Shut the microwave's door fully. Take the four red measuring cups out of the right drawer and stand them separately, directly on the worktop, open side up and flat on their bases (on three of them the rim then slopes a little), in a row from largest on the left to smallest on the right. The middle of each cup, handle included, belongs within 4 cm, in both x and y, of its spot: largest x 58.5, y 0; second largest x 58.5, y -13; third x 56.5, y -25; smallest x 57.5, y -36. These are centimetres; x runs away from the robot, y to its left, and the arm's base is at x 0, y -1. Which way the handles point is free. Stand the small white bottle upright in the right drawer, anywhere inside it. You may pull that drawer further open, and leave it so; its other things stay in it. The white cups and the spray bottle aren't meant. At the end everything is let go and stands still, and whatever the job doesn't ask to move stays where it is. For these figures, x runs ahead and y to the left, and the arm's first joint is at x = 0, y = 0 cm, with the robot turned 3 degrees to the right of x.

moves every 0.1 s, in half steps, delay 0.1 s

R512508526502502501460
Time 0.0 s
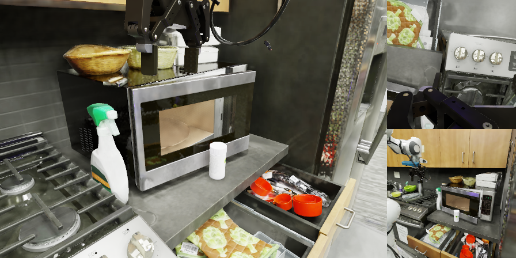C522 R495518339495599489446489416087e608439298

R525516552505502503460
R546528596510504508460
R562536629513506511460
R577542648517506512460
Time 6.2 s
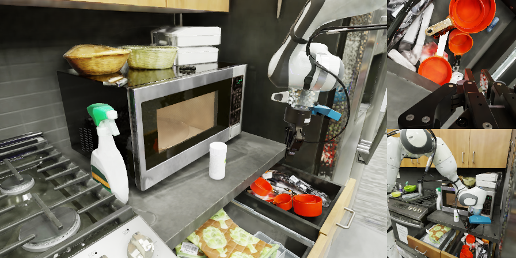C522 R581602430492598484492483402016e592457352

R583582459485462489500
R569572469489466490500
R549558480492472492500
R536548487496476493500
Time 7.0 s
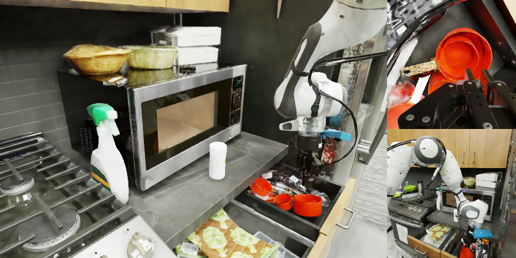C522 R594620422502596472510472404016e591466362

R515498501502492500500
R514498499501492498500
R514498497501494498500
R510498498
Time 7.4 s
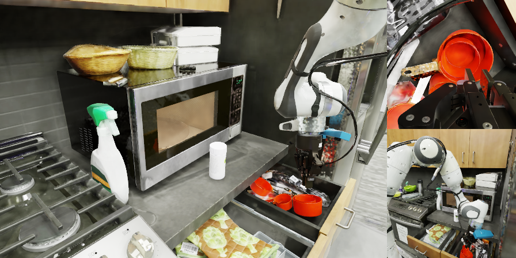C522 R595619423503596473512473405016e591466362

R507498496
R505498495
R502498493
R501498494
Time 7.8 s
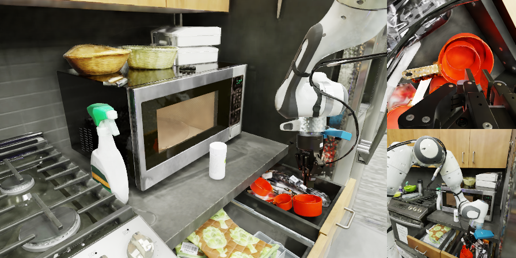C522 R596620423504596473514473405016e591466363

R499498494
R497496497
R498496499
R496494499
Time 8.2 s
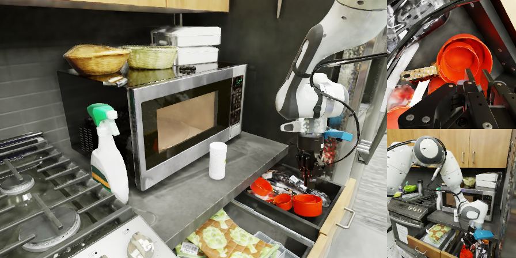C522 R596620422505596473514473405016e591466362

R496494499
R498496499
R498496499
hold
hold
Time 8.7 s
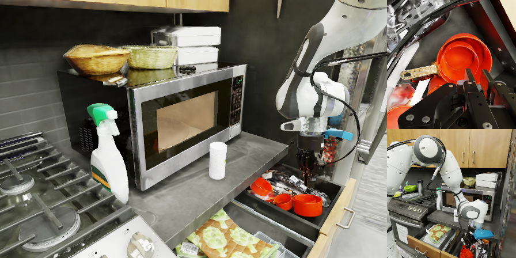C522 R596619422504596474514473405016e591466362

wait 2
R499518494500494500500
R502536491500488500500
R503550489500486500500
R505560488500488500500
R506564492500492500500
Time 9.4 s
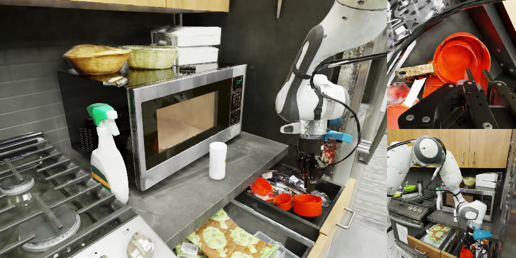C522 R596621420505596474518473405016e591466362

R507562496
R508552500
R507546502
R505540505
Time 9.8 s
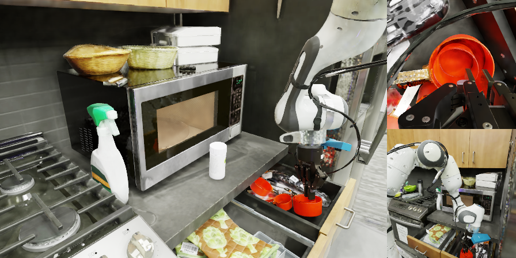C522 R596628418507596474520473406016e590469365

R503538505
R504534507
R502530501
R503524497
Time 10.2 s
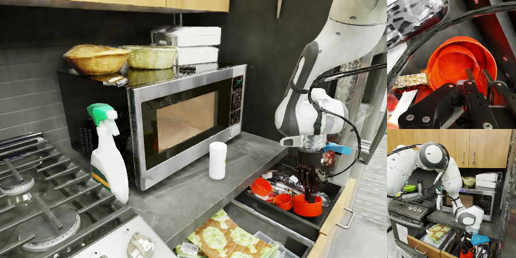C522 R597630417507596474521473406016e590471366

R503520495
R503518497
R502516501
R501516504
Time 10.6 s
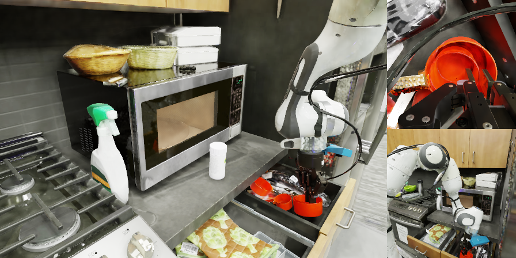C522 R597631416507596474521473406016e590471366

R501516504
R501514504
R501514504
R499510504
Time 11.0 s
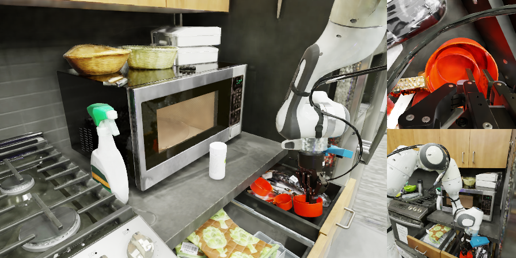C522 R597632416507596474521473406016e590472367

R497506505
R496502507
R496500507
R497498505
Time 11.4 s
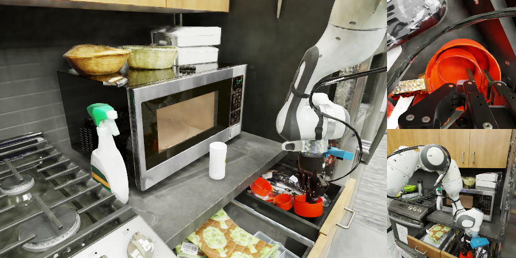C522 R597633416506596474520473406016e590473368

hold
hold
hold
hold
R500500498498500500485
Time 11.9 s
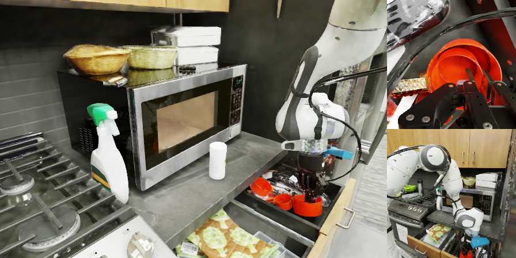C522 R597633417506597474520474406016e590473368

R500498498498500500485
R500498498498500500487
R500498498498500500495
R500498498498500500495
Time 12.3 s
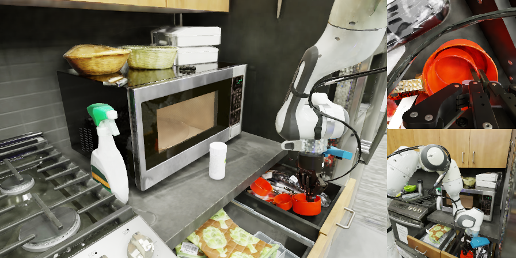C522 R597633417506597474520474406005e590473368

R500498498498500500495
R501480496
R501462496
R501438496
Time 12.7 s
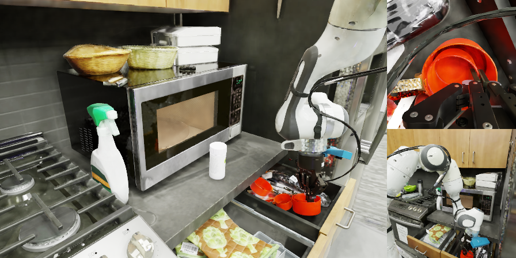C522 R597633417505596474521473406005e591472367

R501414496
R496378501
R490350500
R466334502508498498495
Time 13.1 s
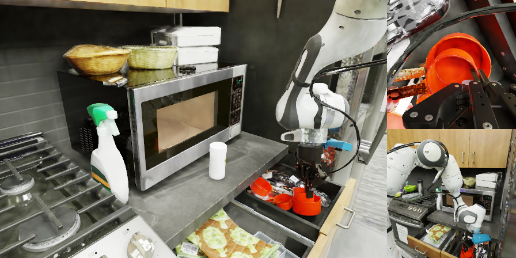C522 R595624419503596473521473406005e592468364

R443330501516500498495
R410352503522502499495
R385376503527502500495
R370416509529502501496
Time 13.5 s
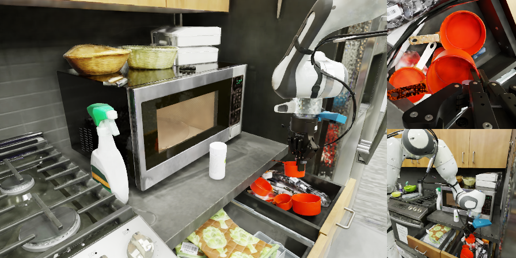C522 R584603424501598480522480404005e592457352

R363446521531502501496
R375484534531502501495
R385508544532504503496
R405526550527504502496
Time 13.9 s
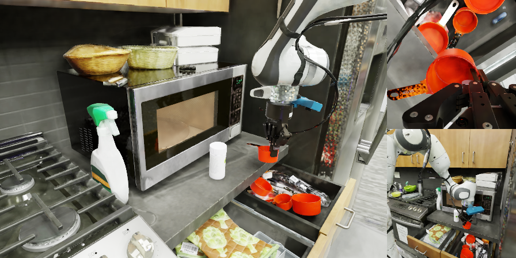C522 R563594428498600493523493403005e589453345

R419538555525504502496
R436544550519506502496
R447546546513506501496
R465542533508506500495
